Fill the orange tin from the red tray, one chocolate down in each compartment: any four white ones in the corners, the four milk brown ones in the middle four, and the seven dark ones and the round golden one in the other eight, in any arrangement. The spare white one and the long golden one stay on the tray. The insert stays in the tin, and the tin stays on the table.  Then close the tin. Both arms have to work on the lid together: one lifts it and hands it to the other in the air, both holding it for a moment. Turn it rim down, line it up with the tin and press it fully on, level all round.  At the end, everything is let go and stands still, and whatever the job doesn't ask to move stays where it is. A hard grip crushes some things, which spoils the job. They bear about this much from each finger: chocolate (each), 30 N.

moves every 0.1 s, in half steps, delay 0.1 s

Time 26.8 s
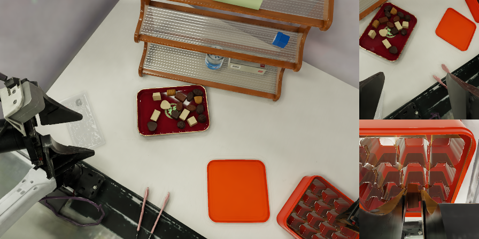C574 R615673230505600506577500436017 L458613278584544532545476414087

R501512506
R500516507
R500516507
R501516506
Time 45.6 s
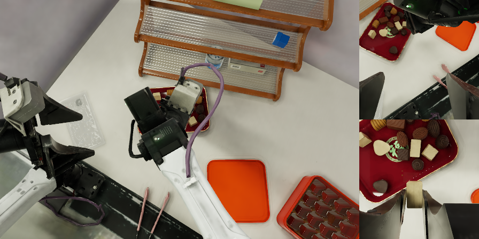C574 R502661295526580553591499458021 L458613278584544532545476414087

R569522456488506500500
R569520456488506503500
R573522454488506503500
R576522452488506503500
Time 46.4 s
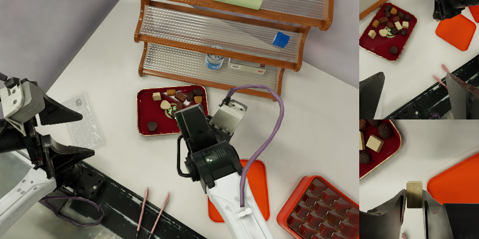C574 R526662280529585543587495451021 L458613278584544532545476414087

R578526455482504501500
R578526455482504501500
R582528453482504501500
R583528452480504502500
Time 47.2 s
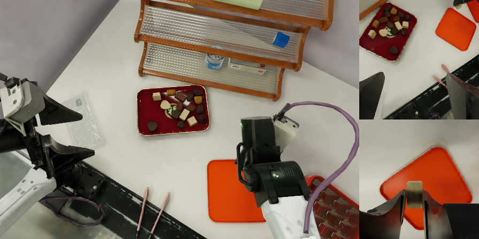C574 R553662269530589533583492444021 L458613278584544532545476414087

R582530453474502504500
R583528455475502506500
R581526456475502506500
R581524460475502506500
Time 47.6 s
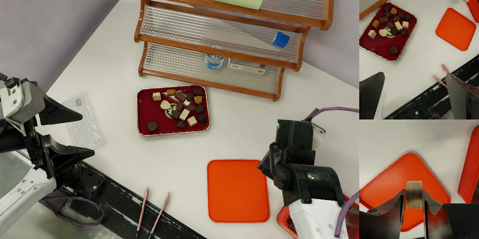C574 R567662264531591525580489441021 L458613278584544532545476414087

R582524465475500506500
R583522471476500507500
R584522477477502509500
R584524480477502509500
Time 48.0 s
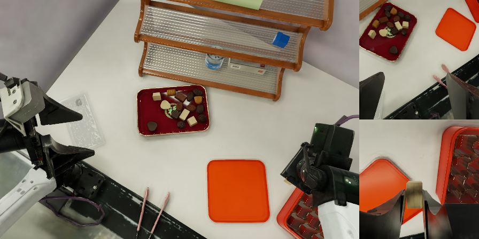C574 R581662259532593518577486438021 L458613278584544532545476414087

R581526479476502510500
R552526485480498510500
R546528487482498509500
R538528486482498509500
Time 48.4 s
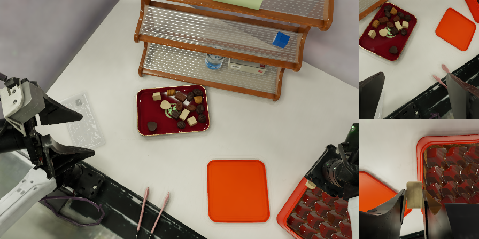C574 R595662256531594511575483436021 L458613278584544532545476414087

R542526489483500510500
R539528491485502509500
R531534489485502509500
R520538490487500510500
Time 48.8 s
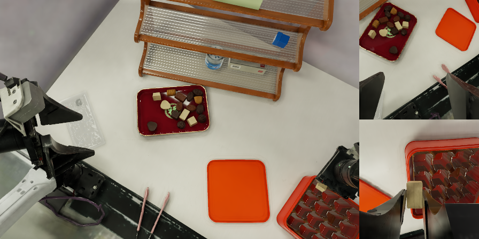C574 R601662254531595508575481436021 L458613278584544532545476414087

R517538494489500509500
R519538496489500509500
R519538496491500508500
R518540499491500508500
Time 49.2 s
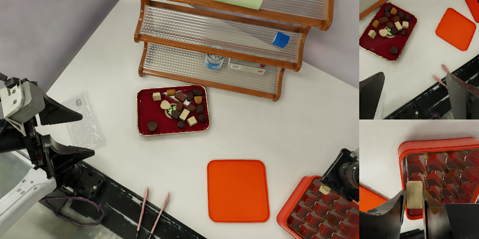C574 R603663253530595506575480437021 L458613278584544532545476414087

R519538500492500507500
R515536502492500507500
R512536504494500506500
R507534508495500508500
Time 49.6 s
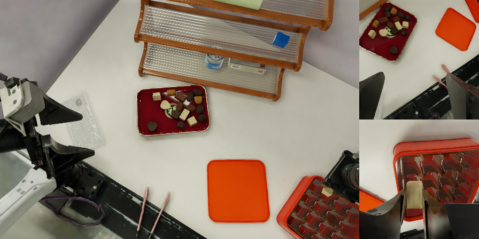C574 R605664252530595504575479437021 L458613278584544532545476414087

R505532509495500508500
R504532507495502508500
R504532507494502506500
R505528504494502506500
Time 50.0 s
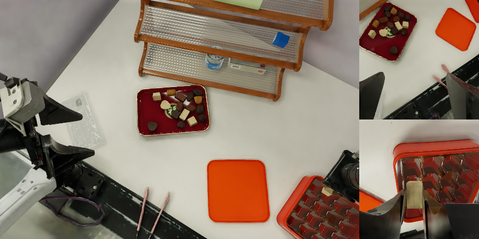C574 R605665252529596504576480438021 L458613278584544532545476414087

R503516505
R502502503
R502494503
R500496500
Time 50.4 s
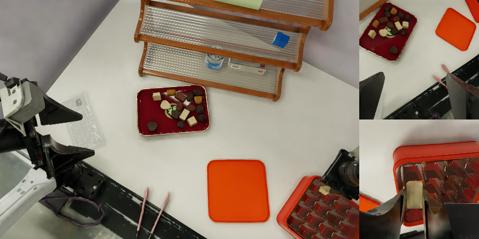C574 R606669253527596502576480438021 L458613278584544532545476414087

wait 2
R501504497
R503508493
R505510492
R503516493
R500522493
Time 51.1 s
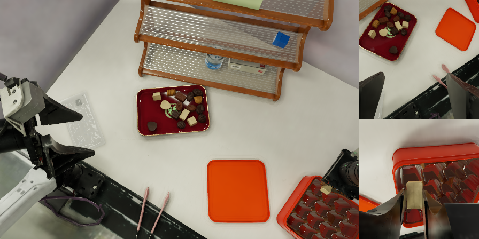C574 R607668253527596503575480437021 L458613278584544532545476414087

R495526491
R493532488
R492536486
R493534488
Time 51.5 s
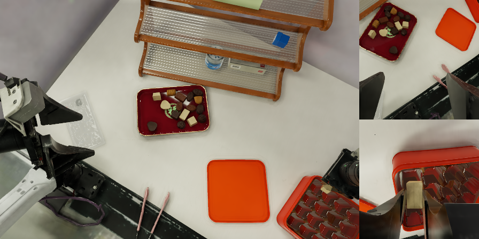C574 R608670253528596504575481437021 L458613278584544532545476414087

R493534488
R493536488
R493536488495500503500
R493538488495500503500
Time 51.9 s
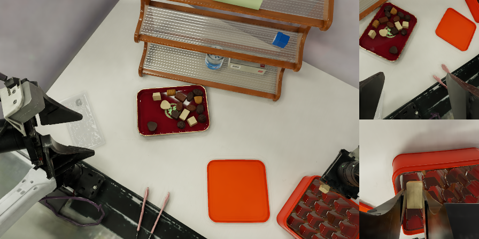C574 R608672253529596504575481436021 L458613278584544532545476414087

R493540488495500503500
R492540486493498504500
R492542486493498504500
R492542486493498504500
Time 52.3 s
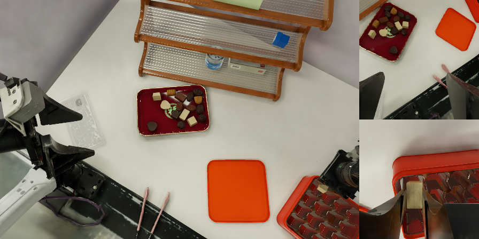C574 R608674254529596505575481436021 L458613278584544532545476414087

R492538486493498504500
R492532486493500504500
R492528486493500504500
R491526485493500504500
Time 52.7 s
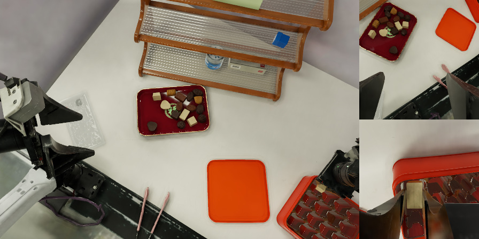C574 R608676254529596505575481436021 L458613278584544532545476414087

R491524485493498504500
R491524485493498504500
R491522485493498504500
R494514490
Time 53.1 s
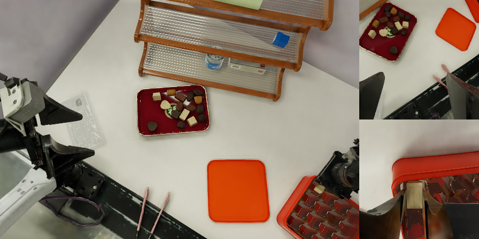C574 R607678253528596503575481437021 L458613278584544532545476414087

R498506497
hold
hold
hold
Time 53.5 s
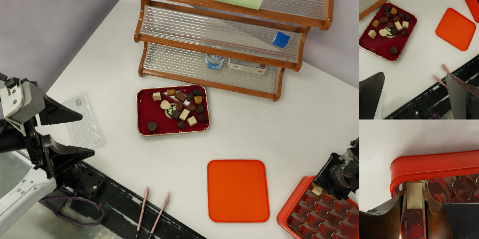C574 R607679252527596502575480437021 L458613278584544532545476414087

hold
R498498501500500500514
hold
hold
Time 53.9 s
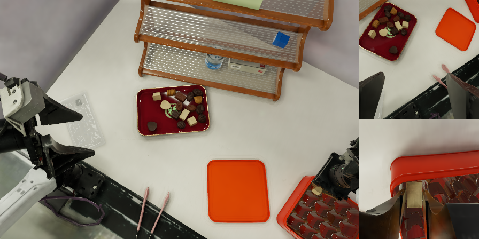C574 R607679252527596502576480438028 L458613278584544532545476414087

R498498501500502500492
R500498500500502500491
R500498500500502500493
hold
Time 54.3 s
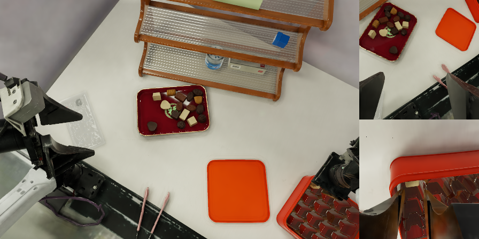C574 R607679252527596502576480438025 L458613278584544532545476414087

hold
hold
hold
hold
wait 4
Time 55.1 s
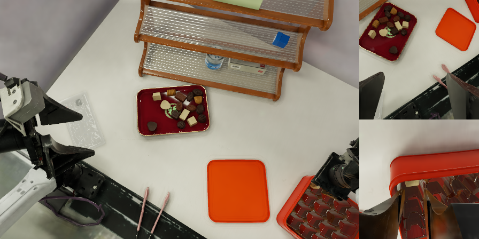C574 R606679252527596502575480437025 L458613278584544532545476414087

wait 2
R501488502
R501478502
R502466503
R502458503
R499444503
R494432501502498499500
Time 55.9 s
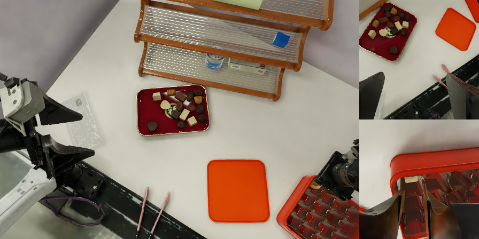C574 R607676252527596501575480437025 L458613278584544532545476414087

R476430507502496499500
R461432512504494500500
R443440518504492500500
R433442524506490499500
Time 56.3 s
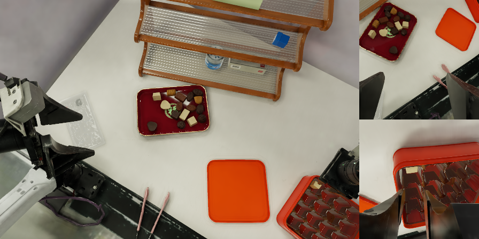C574 R605669253526597501576480438025 L458613278584544532545476414087

R430446531510488497500
R429450533511488498500
R423458535512486497500
R417464541513484499500
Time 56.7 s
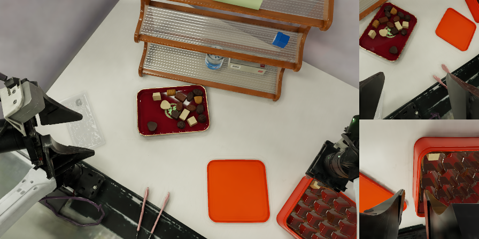C574 R595665258525597503580481443025 L458613278584544532545476414087

R414470543516482500512
R411476542517482501512
R409478543517482501509
R409482543517482501500
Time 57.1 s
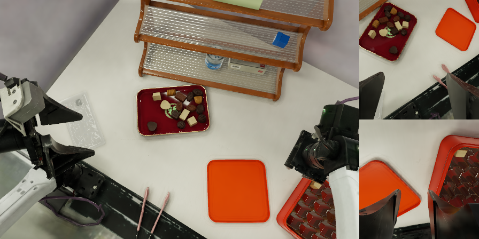C574 R582664264524597508585483450037 L458613278584544532545476414087

R408486546518480503500
R410488547518480503500
R411490549518482503500
R411492549516482504500
